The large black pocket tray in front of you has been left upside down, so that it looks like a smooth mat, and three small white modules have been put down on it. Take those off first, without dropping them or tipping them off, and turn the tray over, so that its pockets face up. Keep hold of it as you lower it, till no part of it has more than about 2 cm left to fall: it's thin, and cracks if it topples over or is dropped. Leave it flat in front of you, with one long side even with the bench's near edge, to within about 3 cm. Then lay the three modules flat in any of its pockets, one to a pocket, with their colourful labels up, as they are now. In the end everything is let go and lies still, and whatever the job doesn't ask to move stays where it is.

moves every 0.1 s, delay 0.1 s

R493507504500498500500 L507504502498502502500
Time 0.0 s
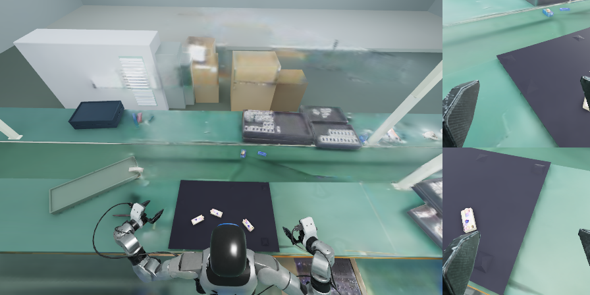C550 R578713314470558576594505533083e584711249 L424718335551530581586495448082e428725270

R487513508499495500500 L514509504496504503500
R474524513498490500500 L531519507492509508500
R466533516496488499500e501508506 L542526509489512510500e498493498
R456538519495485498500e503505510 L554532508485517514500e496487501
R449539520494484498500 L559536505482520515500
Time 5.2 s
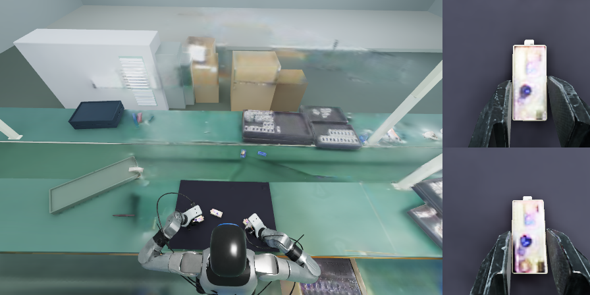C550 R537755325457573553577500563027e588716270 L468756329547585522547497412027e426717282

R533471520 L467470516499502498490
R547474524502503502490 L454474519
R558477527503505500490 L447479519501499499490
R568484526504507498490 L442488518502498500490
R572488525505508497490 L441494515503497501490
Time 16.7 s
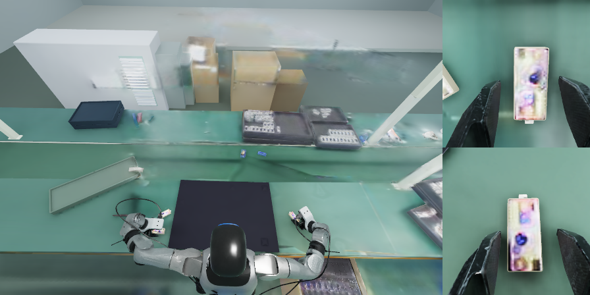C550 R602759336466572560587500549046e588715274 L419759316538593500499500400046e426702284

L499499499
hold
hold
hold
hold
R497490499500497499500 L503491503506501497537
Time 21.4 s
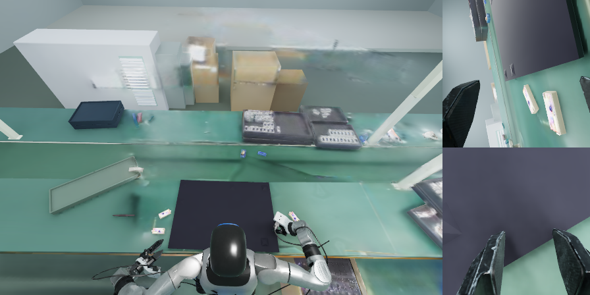C550 R568754322450581530552501585038e589703264 L432744298557535574478594473082e431699246

R499514500 L500508500
R500513499 L500516500
R500510499 L500519499
R500508499 L499519497
R500507497 L503513498
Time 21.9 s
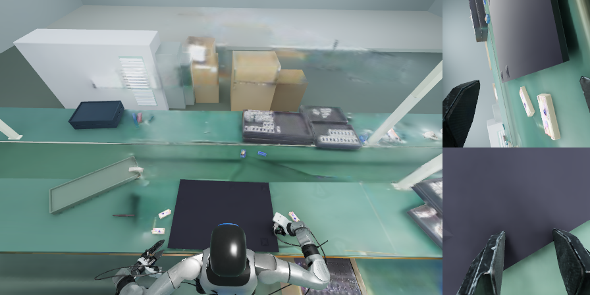C550 R567757323449580531551499586038e589705265 L432749298558534575478594474082e431702246

R501507496 L507509500
R502507495497501499500 L515505504
R502507495497501499500 L521504506
R502507495497501499500 L526504507
R502507495497501499500 L528504508
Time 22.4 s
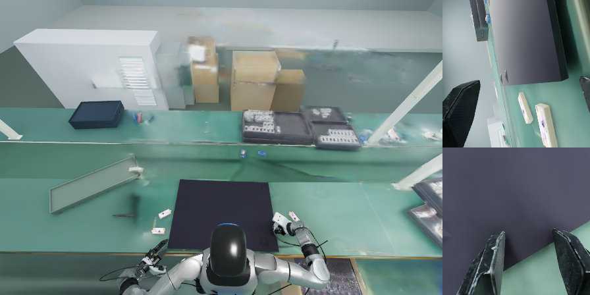C550 R567757324448580532551499586038e589705265 L438750300557532576479595475081e433704244

R502507495497501499500 L526504508
R502507495497501499500 L523504507
R502492495500503505500 L515504503498501500500
R503477494503504511500 L509503499499501499500
R501463490508509523500 L503501497503501497460
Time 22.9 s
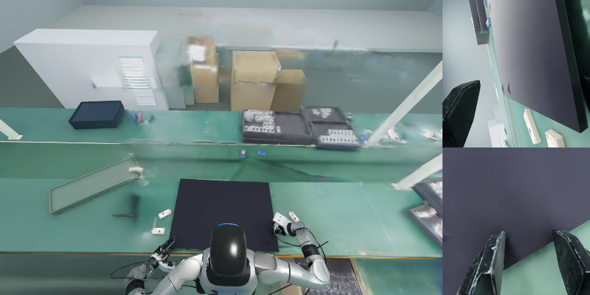C550 R569756321447578532555503584038e588707261 L445750303556532576479595476081e435705241

R498452492515513531500 L501500495506501496460
R498458486516518535500 L499495496511501494460
R499466481516520536500 L498494494512501494460
R498475475514522536500 L498493494513501494465
R498480471512523536500 L498493494513501494483
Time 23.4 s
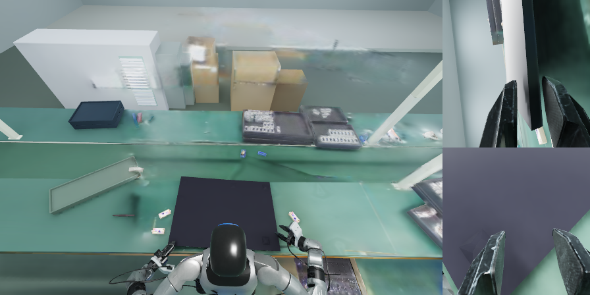C550 R570742313433536564573520565038e580713244 L446747302560513579488599493010e435709240

R498483468510523536500 L497500495509501497491
R499485467510524536500 L498499496507501497492
R499489465509525536500 L499499497505500497493
R498492464508525536500 L501497498504500497493
R497494465507524535500 L501496500503500498493
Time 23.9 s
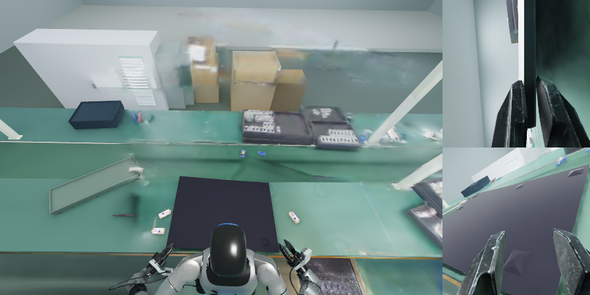C550 R572738298458495591575554538038e561719229 L444748300560505580489599502008e436712240

R496497467506522533500 L501496500502501498493
R494501471505519530500 L501496501
R492505473504517527500 L502496501
R488510477501514521500 L502497501
R486513480500511517500 L501498501
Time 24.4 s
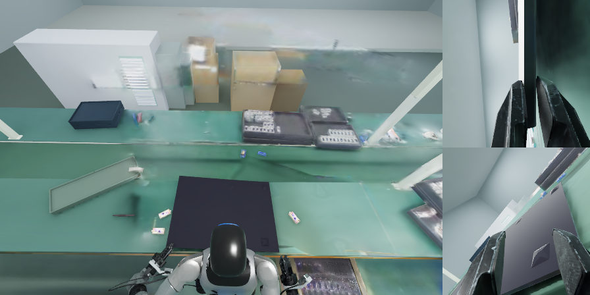C550 R571739286491480598559578521038e546718224 L444747300560504580489599503008e436712240

R489509488500505511500 L501498501
R492504494500501506500
R495500498500500503500e495499500
R496500499
R496499499
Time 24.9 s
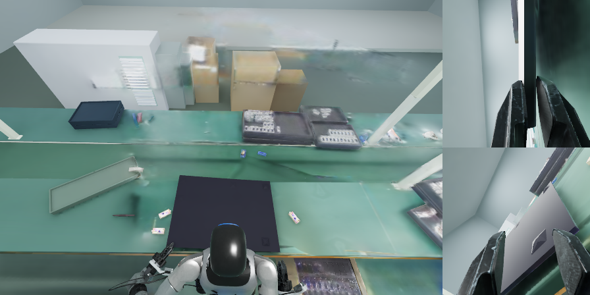C550 R569742282502479598551584517038e540717224 L444747300560503580491599504008e436713240

R496499499
R497499499
R498499500
hold
hold
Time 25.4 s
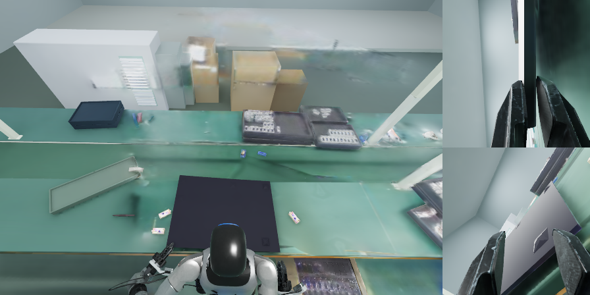C550 R568742282501479598550585518038e539717224 L444747300560503580491599504008e436712240

hold
hold
L503492506501499500493
L505483512502499500493
L510471522506499499493
L514465530508500498493
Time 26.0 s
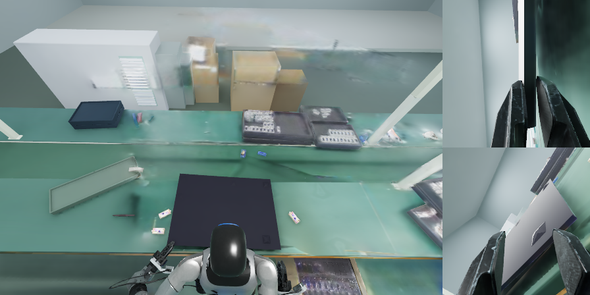C550 R568742282501479598550585517038e539717224 L445744302560502580491599504008e436712240

L522460538512503496493
L528458542514505494493
L533458543516507492493
L534462542515507492493
L535467539513507492493
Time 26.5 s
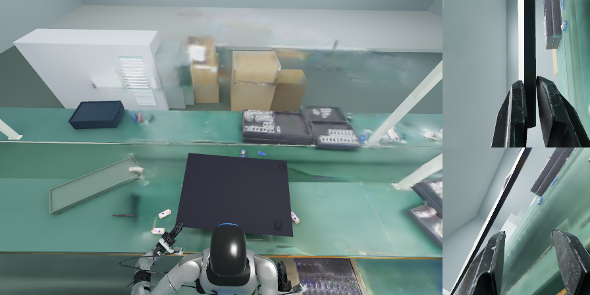C550 R568742282501479598550585517038e539717224 L459725321567480572501597526008e431715249

L534470538511507492493
R499493510502498499500 L532472535510506492493
R498486520504497498500 L531475532508505493493
R495474535507494496500 L529478530505503493493
R495467545509493495500 L529479529504502494493
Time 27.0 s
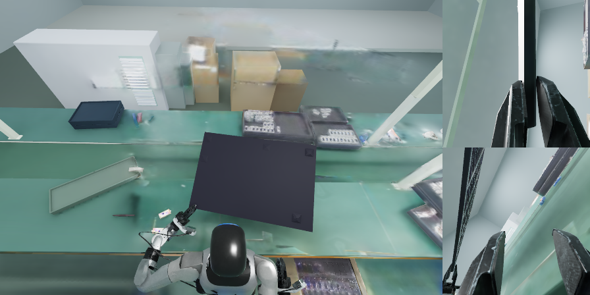C550 R567739287498477597551583521038e541719224 L474712337571461559515590541008e428722267

R494458553511493494500 L530479528504502494493
R493454557511493493500 L531478528504501494493
R491451557510493493500 L534477528503500494493
R491451556510493494500 L535476529502499494493
R490451553508494495500 L539474531502498493493
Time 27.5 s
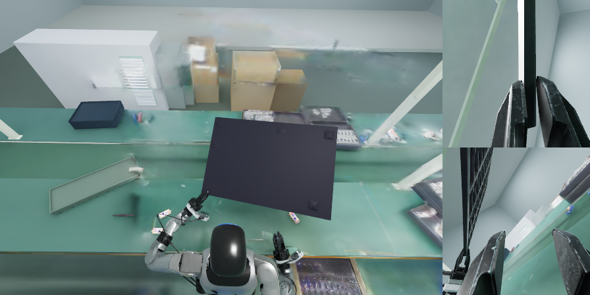C550 R563720312483464592556573539038e552726231 L489701349568450554526585546008e434730286

R490451551508495496500 L542472531503497492493
R489451548506497497500 L543472533503495493493
R489451547505498497500 L543471533503494493493
R488452545504498499500 L541472529502493493493
R488453543504499500500 L538474527502493493493
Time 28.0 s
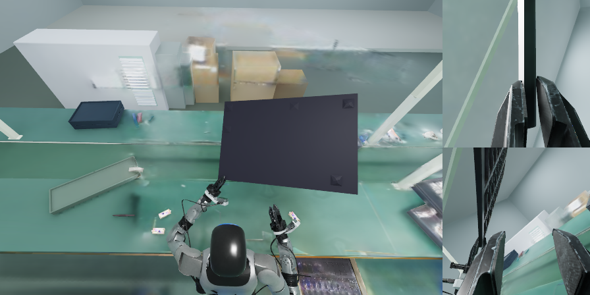C550 R558699335474458587558565549038e569735251 L509689362558439554539579548008e451736305

R486458541503500504500 L532476522502493495493
R485462540502501506500e506504572 L528477519503493495493
R483467535502502509500e492505568 L522479514503494496493
R482471532502503510500 L519479510504495496493
R482476527502504511500 L511482503505496498493
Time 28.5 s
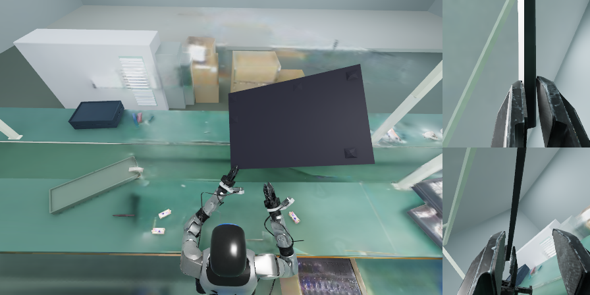C550 R550682351479451585551569552038e573738280 L521683372549436559541577549008e466734314

R481477524503504511500 L505485499505498499493
R483482518504504510500 L502487495505499501493
R485483514504504509500 L503485494505500500493
R491488508503503505500 L503485493505500500493
R495490502503502501500 L503485493505500500493
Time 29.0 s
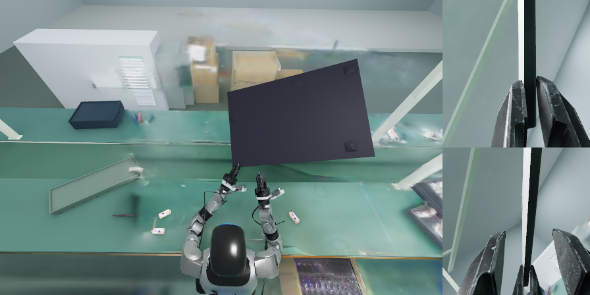C550 R544677360492447585542575551038e563739296 L522683373548435559541576551008e469733315

R498492499503501499500 L502489495504500500493
R498491498504500500500 L501492496
R498491498503500500500 L500495498
R497490498503500500500 L500497499
R497492498
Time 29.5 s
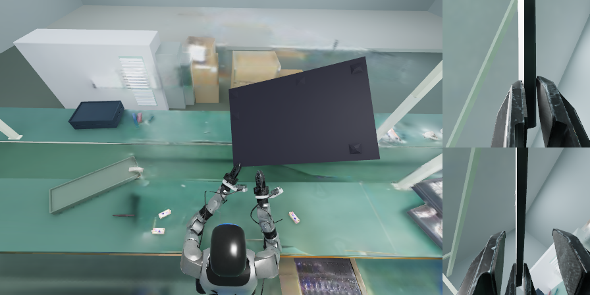C550 R544677360493447584543575551038e562739297 L523680371548433557541574553008e469732316

R499495499
R500498499
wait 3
R500495506
R500492513
R500491518
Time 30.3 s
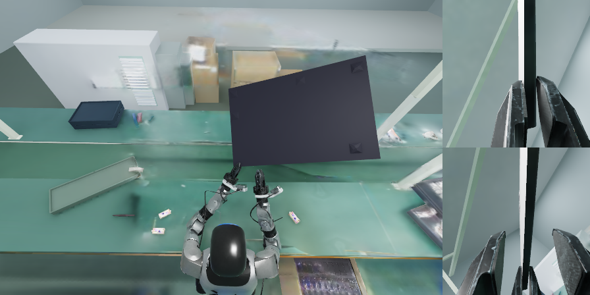C550 R543673361493445583543574553038e562737300 L523680371548433557541574553008e469732316

R500493519
R500494515
R500496512
R500498507500500500463
R500499504500500500463
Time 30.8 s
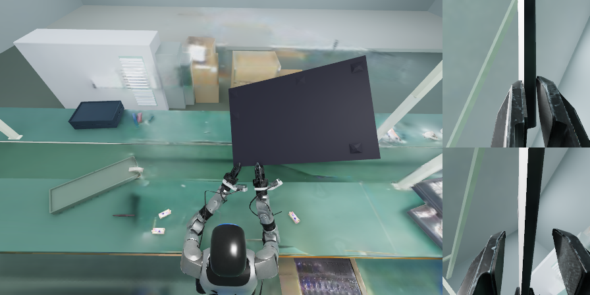C550 R543670367493445583543574552023e561734304 L523680371548433557541574553008e469732316

R500500502500500500478
R499500501500499500493
R499500501500499500493
R499500501500499500493
hold
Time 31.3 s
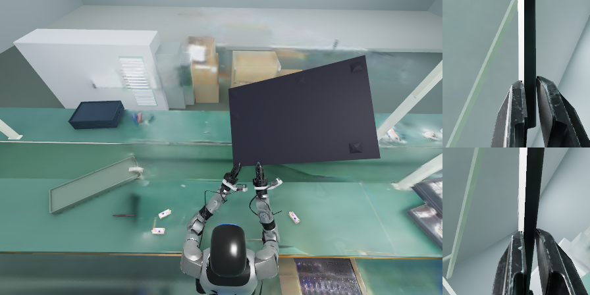C550 R543670367493445583543574552008e561734305 L522680371547433557541574553008e469732316

hold
hold
L500500499500500500530
L500501499500500500530
L499504498500500501521
R500498498 L498507497
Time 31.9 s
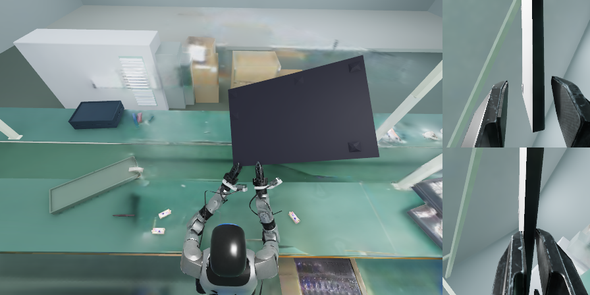C550 R543671368493446584544574551008e561734305 L522679371547432556541573554036e469732316

R500498498 L494512493
R500498498 L491517489
L487519488495503503510
L485518488491506505510
L476521491484510509505
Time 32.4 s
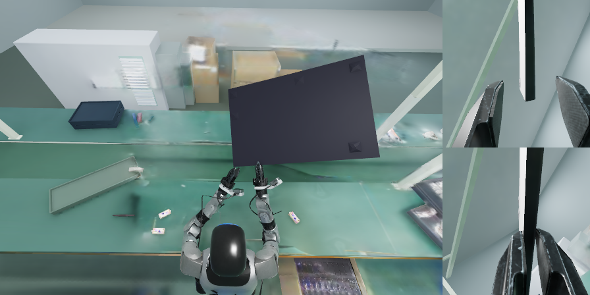C550 R543670367493445584543574552008e561734304 L517686367550436558539577550045e461735311

L468526493480511511500
R503505497500504495493 L459530497476511514500
R505510494499507490493 L453531499475510515500
R507515490499511482493 L448533501473508515500
R506518488499514477493 L446533502471506514500
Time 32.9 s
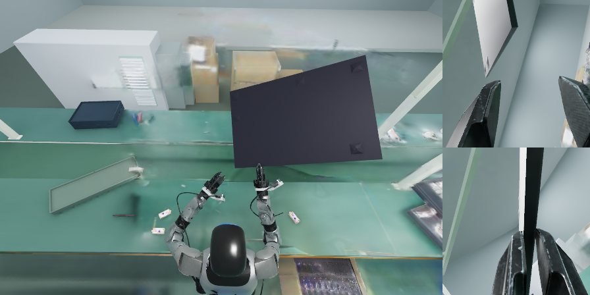C550 R545673365493447584553570548008e564735300 L498700367568472567523596516046e442732301

R507522486499516474493 L443534502468501512500
R509523484499518472493 L441535500467498511500
R510523483499518471493 L440535496465494509500
R511522483499518471493 L440534494465492508500
R512523483498518472493 L441534490464489506500
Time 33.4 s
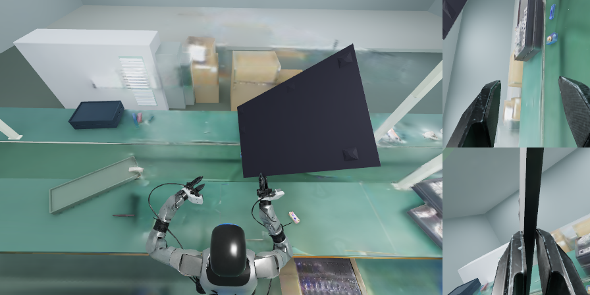C550 R548685359492453588586541529008e574735288 L473716366566522572504595468046e429720291

R513523482499518471493 L441534488464488505500
R514523482499518471493 L441534485463486504500
R516522481499518471493 L441533482464485503500
R515520481499517471493 L441534478464484502500
R516520480499516471493 L441535475464483501500
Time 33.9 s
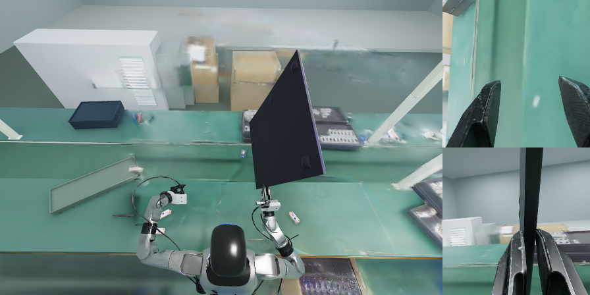C550 R552697352494462592600504508008e580733274 L451730359552559561505569428046e426711285

R516520480498516471493 L442536471464480500500
R517520479498515471493 L443534468466478500500
R516519478499514471493 L449531467469477499500
R517520478499514471493 L455528469471478499500
R515518476499513470493 L466522472474480499500
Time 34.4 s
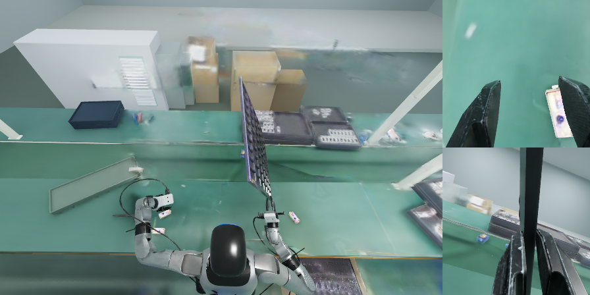C550 R559712343498473596590457490008e582725257 L429745346538585536530525408046e426708285

R514517474498512470493 L473519475476482500500
R514517472498510470493 L484518477479486500500
R514517472498509470493 L490514482482489500500
R513517470497507470493 L493509487488493500500
R512518468496506470493 L493505491493495501500e500492500
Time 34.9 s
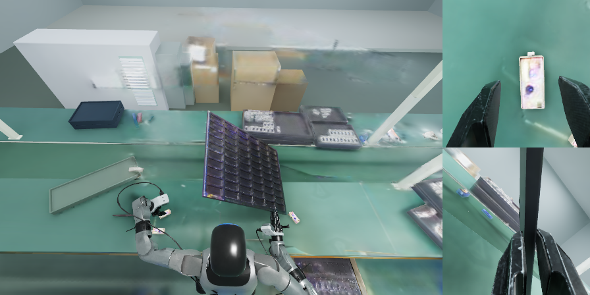C550 R564723331501483599560422486008e580715244 L424750340534592519545502411046e426708288

R509518466496505471493 L493503492496496501500e499490497
R507519464496504472493 L495503493497497500500
R503522461496503474493 L496503494498498499500
R499526459495503476493 L495500495
R492528458496502479493e477496478 L496498497
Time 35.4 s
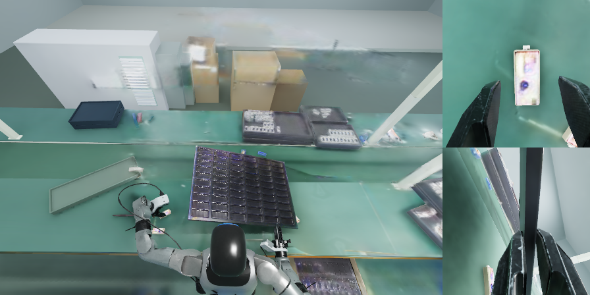C550 R567735316501493600524403493008e575707235 L423751338533593517547499412046e427707288

R486529456496501482493e475500479 L497498499
R481529457496500486493 L498500499
R477528459496498489493 Le500493500
R478525464497499492493 Le500492500
R478523466497499495493 L500502499
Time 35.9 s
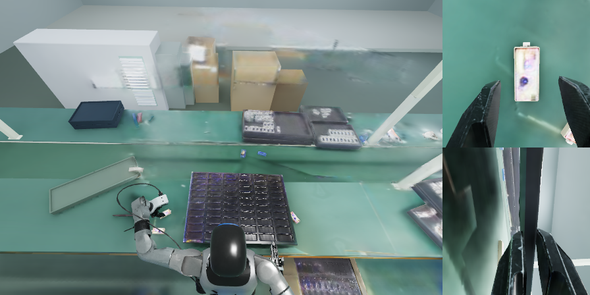C550 R560747300500498600503400498008e566709229 L422750339533593518548500412046e426706288

R481518471498500497493 L500504498
R482514475498499498493
R488513483
R493513488
R496511492
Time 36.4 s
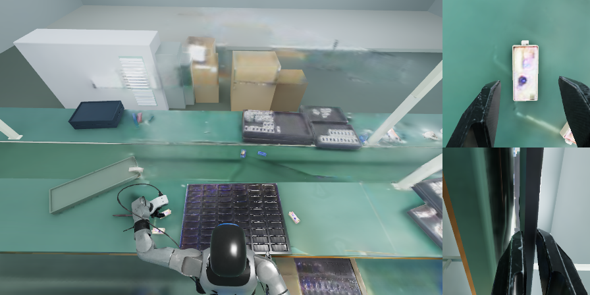C550 R555755293499500600498400500008e561712227 L423751338533593516548499412046e427705288

R496509492
R497506491
R497503491
R498502492
R498501492
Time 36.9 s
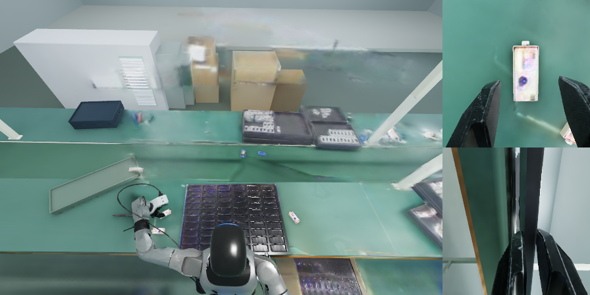C550 R555757293499499600499400499008e561714227 L422751338533593517548499412046e427705288

R498501492
R498501492
R498501494
R499501496
R499501497
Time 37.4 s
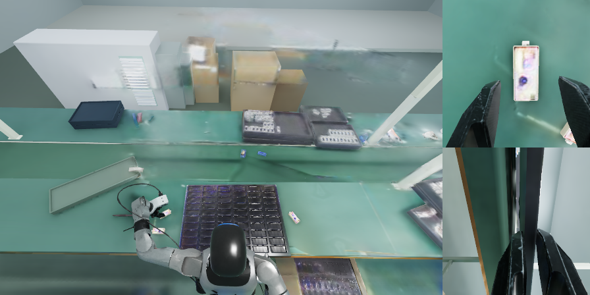C550 R555757292499500600499400500008e561714227 L422751338533593517548499412046e427705288

R500501498
hold
hold
hold
R500501500500500500523 L501502500
R500501500500500500523 L501504501
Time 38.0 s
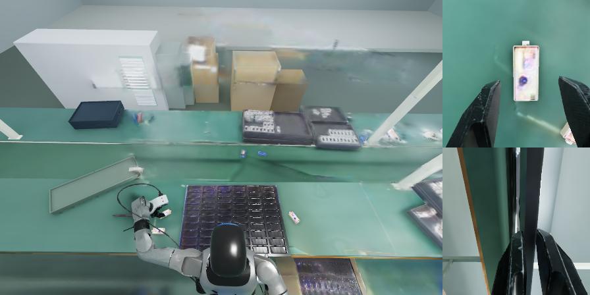C550 R554757291499500600499400500015e560714227 L422751338533593517548499412046e427705288

R500500500500500500515 L501509500
R500504500 L501514500499499500500
R500506497 L502518500
R500506494 L502518500
R500506487 L501517500
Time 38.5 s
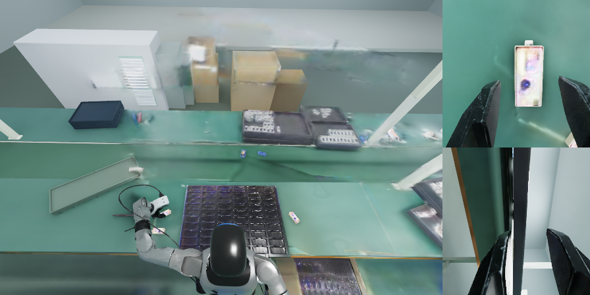C550 R555756291499497600499400497028e560713226 L423756338532593517549499413046e427706288

R500506482 L501514500
R503504476 L501509499
R506496474 L500505498
R515492476499502500517 L501503499499500500471
R523488479496503500517 L501502499500500500471
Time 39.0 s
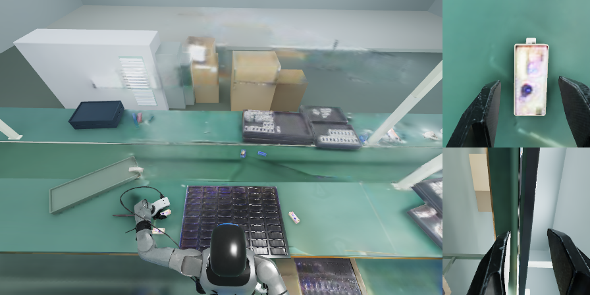C550 R556758281499503600498400503037e560709226 L423759338532593517549499413034e427708288

R536476492496510497509 L501502499500500500484
R544467503498515495500 L502502499499501500491
R549462520499521494500 L501502499499501500491
R551461532500523493500 L501502500499501500491
R548466543501523496500 L500501499e500495501
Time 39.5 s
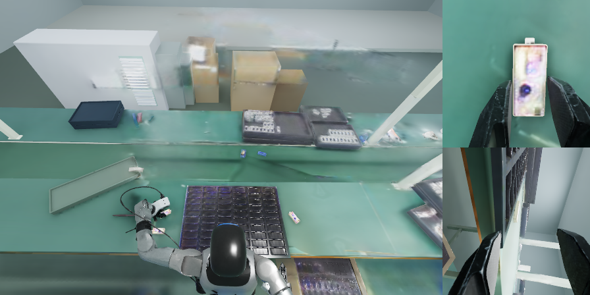C550 R573747283521512597494401514046e563698226 L423759339532593518549500413027e427708288

R546472548500522499500 Le500494501
R540481549499519504500 L500502499
R535487549497516508500
R530495546495513512500
R527498543494512515500e523531517
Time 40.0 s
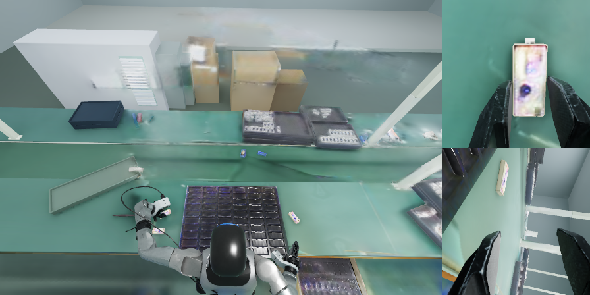C550 R590742304544522587506403522046e569701230 L423759338533593517548499412027e427707289

R523501539492510518500e523530521
R521502536491509520500
R517504534488508523500
R517504532487508526500
R516505528485508529500
